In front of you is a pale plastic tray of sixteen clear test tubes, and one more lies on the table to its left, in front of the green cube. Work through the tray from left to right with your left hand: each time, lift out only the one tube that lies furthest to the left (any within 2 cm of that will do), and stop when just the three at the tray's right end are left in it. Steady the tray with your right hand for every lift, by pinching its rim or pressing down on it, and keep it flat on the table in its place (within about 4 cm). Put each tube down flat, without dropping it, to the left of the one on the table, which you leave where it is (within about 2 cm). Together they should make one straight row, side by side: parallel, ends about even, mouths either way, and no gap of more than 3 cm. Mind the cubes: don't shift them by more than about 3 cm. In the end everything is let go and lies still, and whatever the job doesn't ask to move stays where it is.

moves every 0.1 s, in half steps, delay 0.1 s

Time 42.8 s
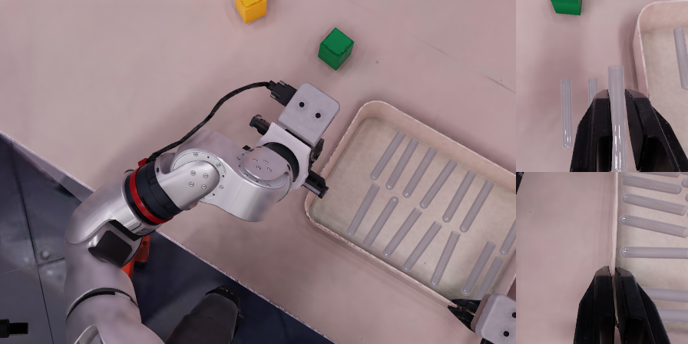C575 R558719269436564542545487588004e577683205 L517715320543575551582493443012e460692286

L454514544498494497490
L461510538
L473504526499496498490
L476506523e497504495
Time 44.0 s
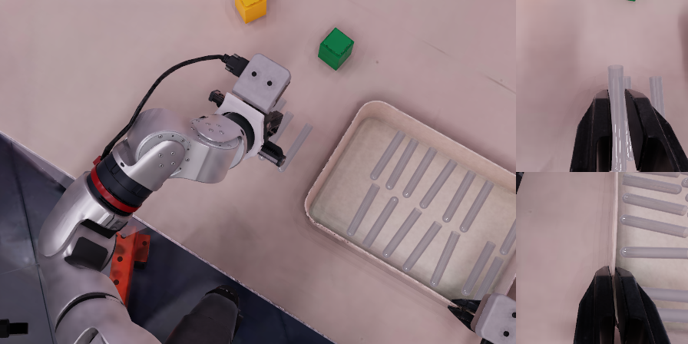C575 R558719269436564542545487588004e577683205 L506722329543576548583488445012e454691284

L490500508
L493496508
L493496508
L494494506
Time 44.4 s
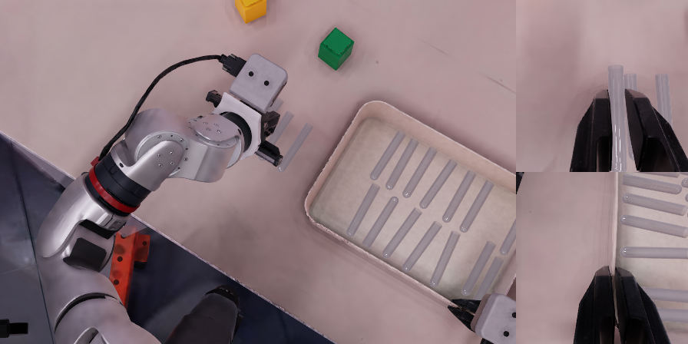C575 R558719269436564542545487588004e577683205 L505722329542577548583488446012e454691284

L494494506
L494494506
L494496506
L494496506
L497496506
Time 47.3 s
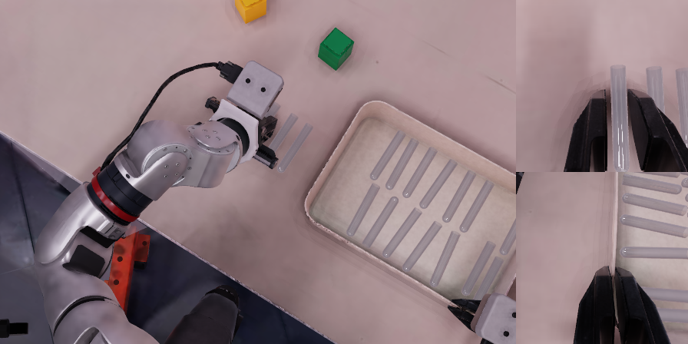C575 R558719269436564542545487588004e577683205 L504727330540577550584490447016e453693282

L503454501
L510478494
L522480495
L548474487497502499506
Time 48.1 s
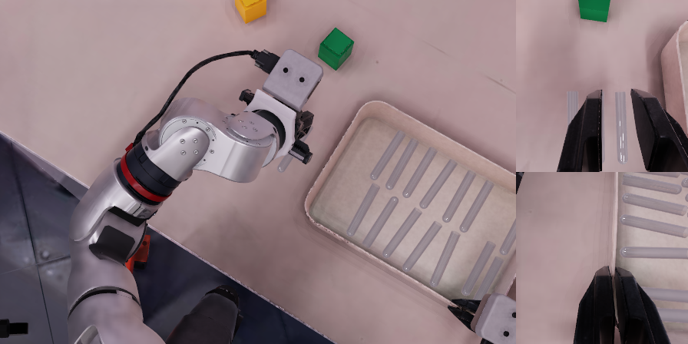C575 R558719269436564542545487588004e577683205 L515715327541578548583490446021e463691288

L564484478494502501500e566502507
L559492479495502503500
L561494482496500505500
L562498479495502503500
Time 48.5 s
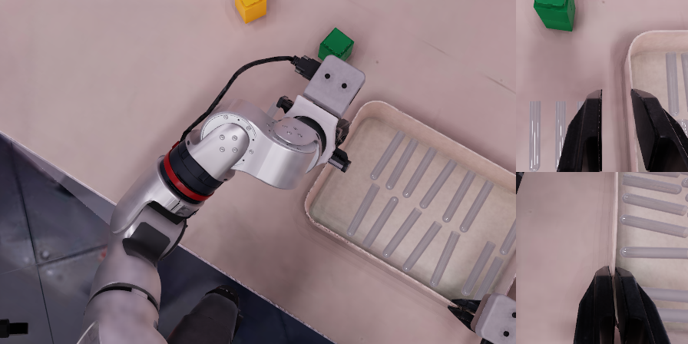C575 R558719269436564542545487588004e577683205 L526713323540579545583489445021e474691289

L555506483
L550510486497500504500
L551510488
L541508491499502503500
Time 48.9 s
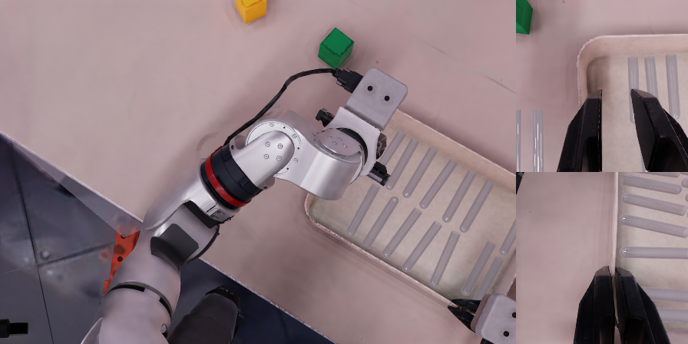C575 R558719269436564542545487588004e577683205 L536714319540581542583488445021e482690288

L525504495e531502490
L517508497e523506487
L510510501
L503516505
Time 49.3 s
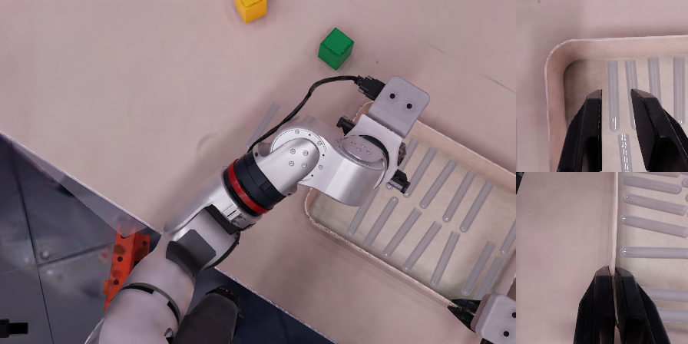C575 R558719269436564542545487588004e577683205 L541716317540582541582488444021e487690287

L506514499
L510514497
L509510495
L507510496
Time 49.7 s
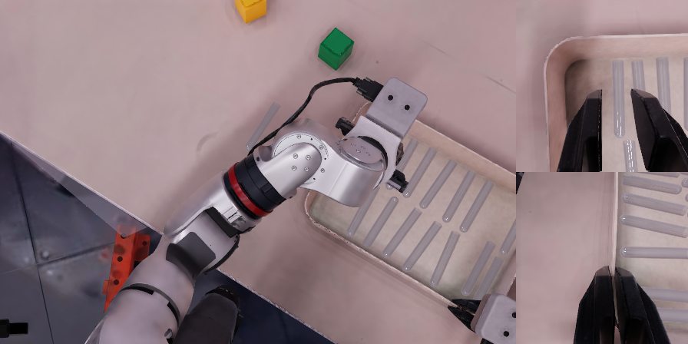C575 R558719269436564542545487588004e577683205 L541719318539582542583489445021e487691286

L505510497
L505506497
L505502497
L505500497
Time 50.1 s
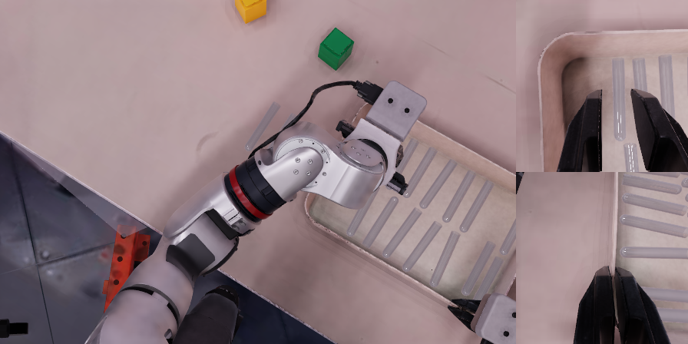C575 R558719269436564542545487588004e577683205 L541721318539582542583489445021e487692286

L505500497
L505500497
L505498497
L505498497
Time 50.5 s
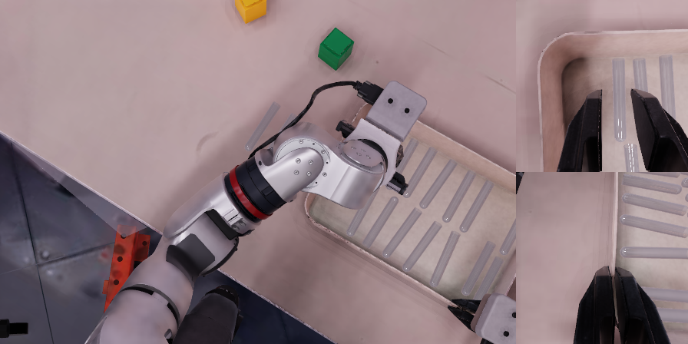C575 R558719269436564542545487588004e577683205 L541721318539582542583489445021e486692285

L505498497
L505498497
L505496497
L505496497
L503496498
L503496498
L503512494
L504526491
L505534493
L507530496
L506520499
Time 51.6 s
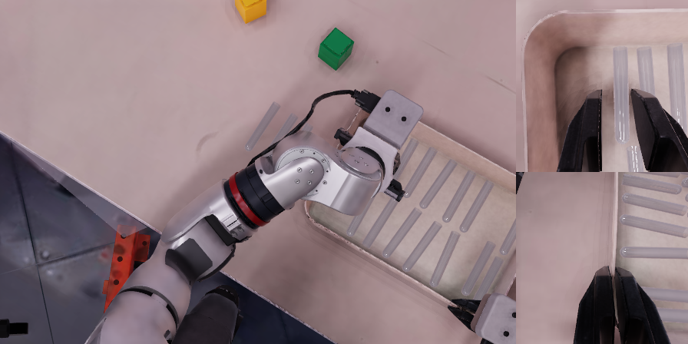C575 R558719269436564542545487588004e577683205 L541726317539582541583489445021e486694284

L504516500
L501512497
L500512496
L497512495497500504479
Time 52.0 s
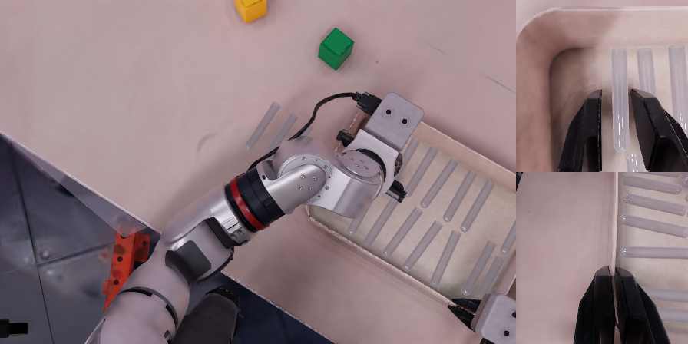C575 R558719269436564542546487588004e577683205 L542727318540581543583488445021e485694284

L497512495497500504479
L500510491497502504490
L500510491497502504490
L498510492497502504490
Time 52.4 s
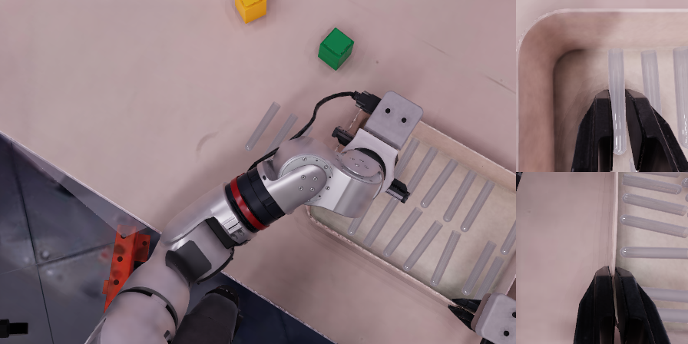C575 R558719269436564542546487588004e577683205 L542727318539581544583489446011e486694284

L496474493
L494438494
L497436495
L506452494500504496490
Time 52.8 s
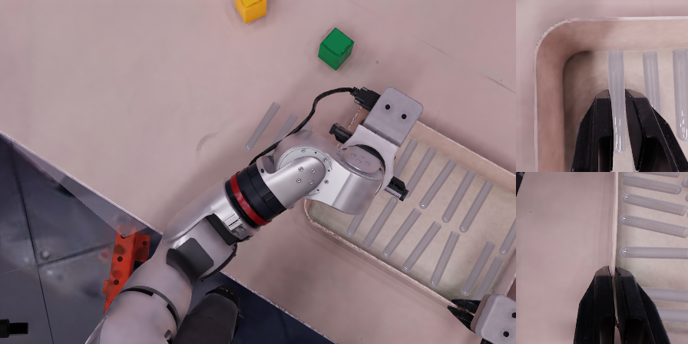C575 R558719269436564542545487588004e577683205 L540723318536582543584491446011e486693285

L498466497
L493460499
L466464510
L443472516
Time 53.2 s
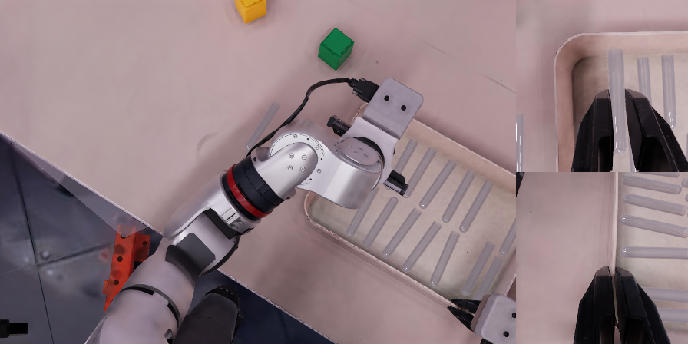C575 R558719269436564542545487588004e577683205 L538717319537582543584491446011e486692286

L432478517
L433486515500504496490
L431492516
L430498518
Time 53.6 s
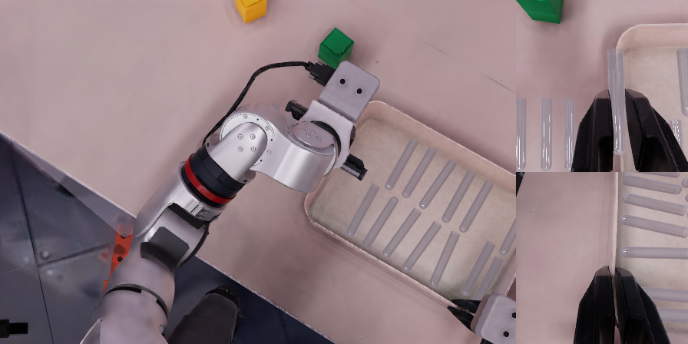C575 R558719269436564542545487588004e577683205 L525715323536582544584491447011e477692287

L434502516500502496490
L432510517e430492498
L435512518e429488496
L458506514
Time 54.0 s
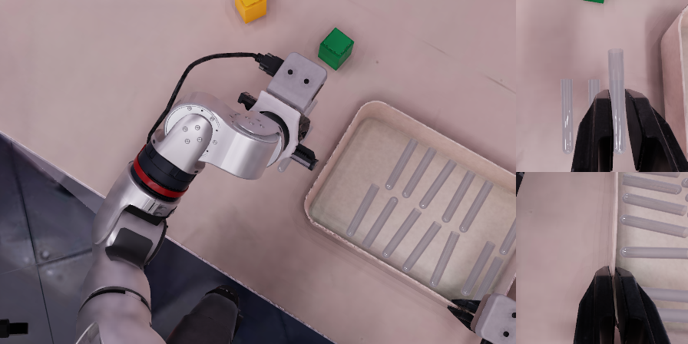C575 R558719269436564542545487588004e577683205 L512718326537583542584489447011e466693287

L473506508
L469506510
L459506516
L470504512
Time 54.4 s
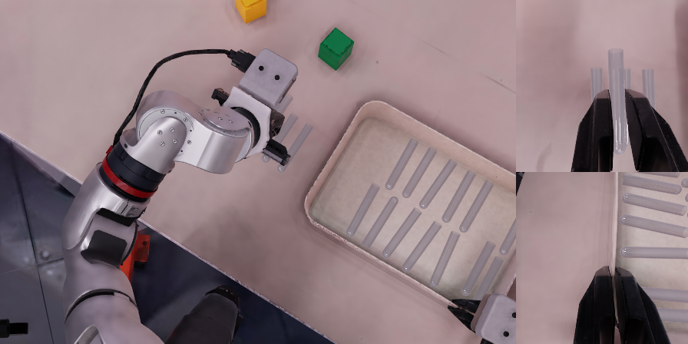C575 R558719269436564542545487588004e577683205 L506720327539582542583488446011e459691286

L475502509e471486498
L477502508e471484498
L480502509
L487502505
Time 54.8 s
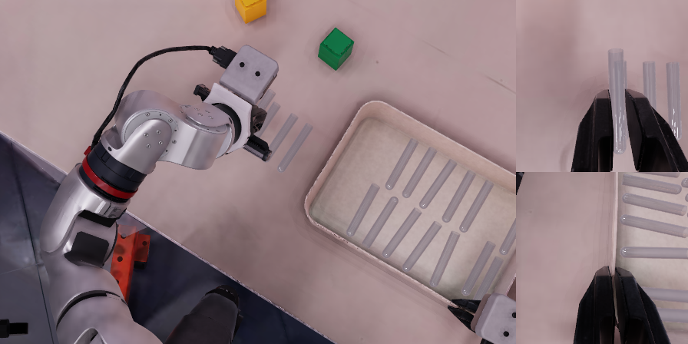C575 R558719269436564542545487588004e577683205 L501721329538582543584489446011e454690285

L487500505
L485500506
L484500509
L484498509
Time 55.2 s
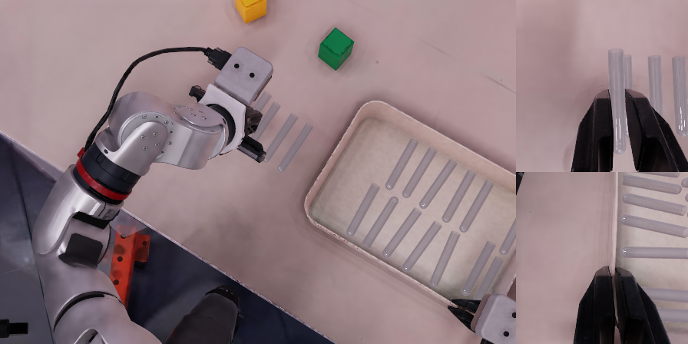C575 R558719269436564542545487588004e577683205 L500722329539582541583488445011e453689285

L490496508
L494494506e491490500
L494494506e492490502
L497496504
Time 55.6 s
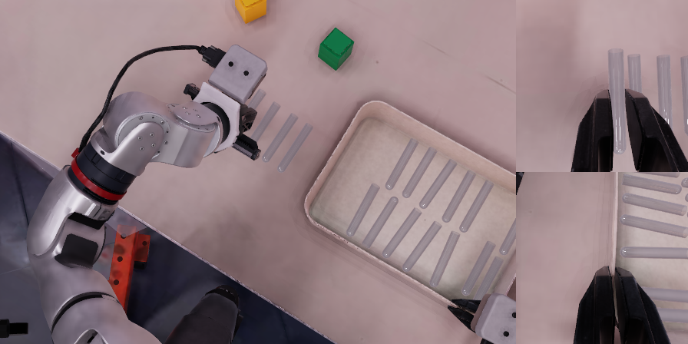C575 R558719269436564542545487588004e577683205 L498722329538582542583489446011e452689285

hold
hold
L500496500
L500494500
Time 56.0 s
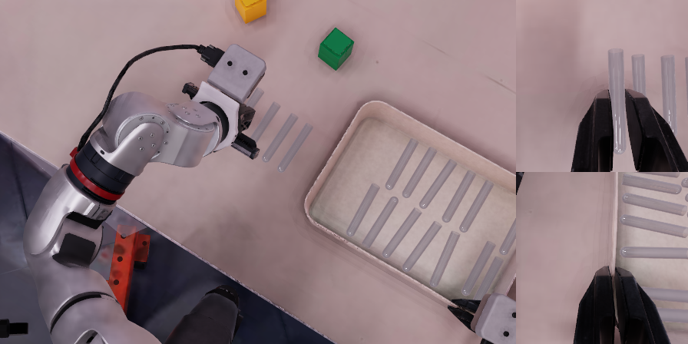C575 R558719269436564542545487588004e577683205 L498722330538582543584490446011e451688285

L498494501
L499496503
L497496504
L497496504
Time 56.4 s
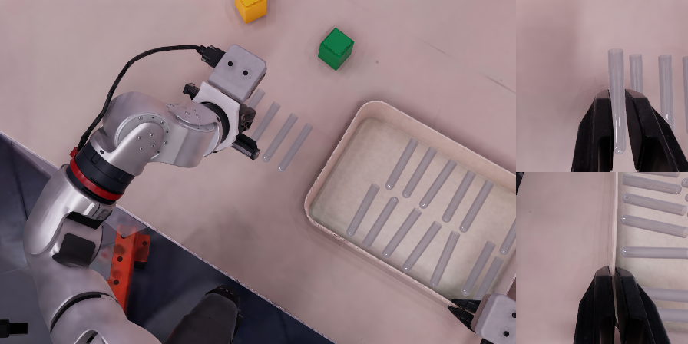C575 R558719269436564542545487588004e577683205 L498722330538582542583489446011e451688285

L497496504
L497496504
L497496504
L495510503
L496524500
L497532502
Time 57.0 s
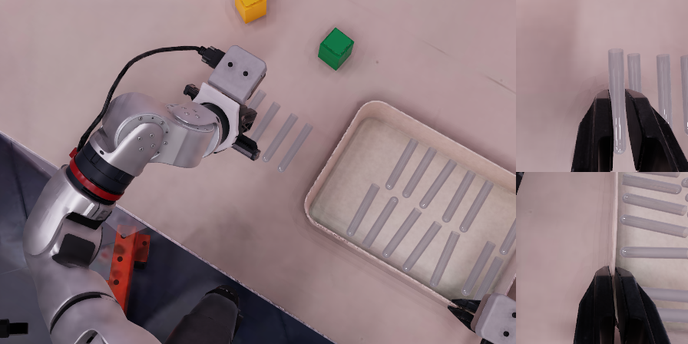C575 R558719269436564542545487588004e577683205 L498723329539582542583488446011e451688284

L501532502
L499524503
L497518504
L495510503
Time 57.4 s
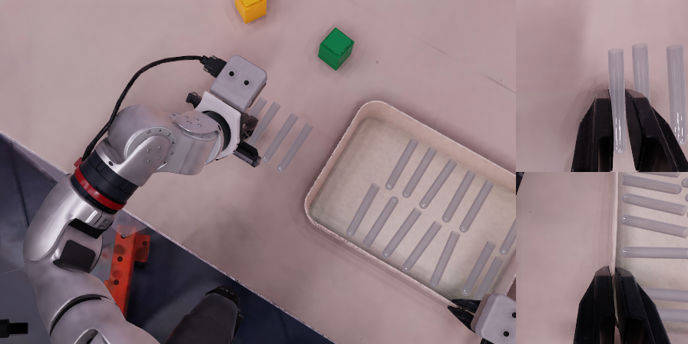C575 R558719269436564542545487588004e577683205 L499728329540582542583488446011e451690283

L494510501
L493508499499498503514
L492508498497498504505
L492508498
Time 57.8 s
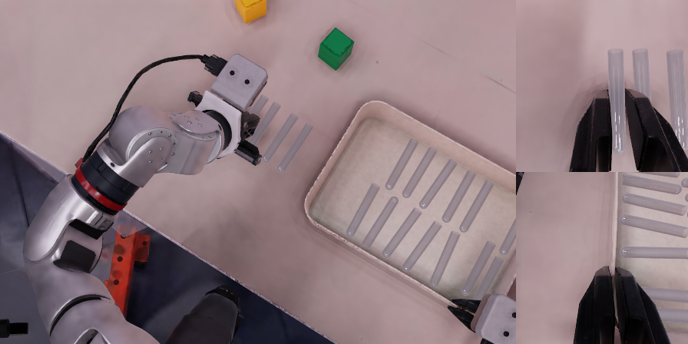C575 R558719269436564542545487588004e577683205 L499728330540581543583488445015e451691283

L489510497
L492510498
L491510496
L491510496
